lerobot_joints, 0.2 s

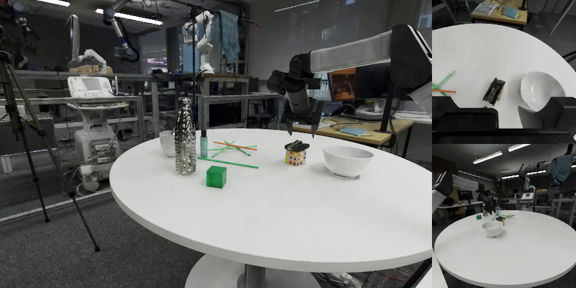R joints 6 132 124 -67 46 67, 495 -46 132, 25 -69 -68, -93 -36 3, 73. Camera 6 623 300, 81 -52 -26, -54 -84 2
{"j1.pos": 5.5, "j2.pos": 132.1, "j3.pos": 124.0, "j4.pos": -67.1, "j5.pos": 45.7, "j6.pos": 67.3, "grip.pos": 99}

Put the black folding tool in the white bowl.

{"j1.pos": 4.5, "j2.pos": 136.7, "j3.pos": 130.2, "j4.pos": -66.1, "j5.pos": 48.8, "j6.pos": 65.6, "grip.pos": 99}
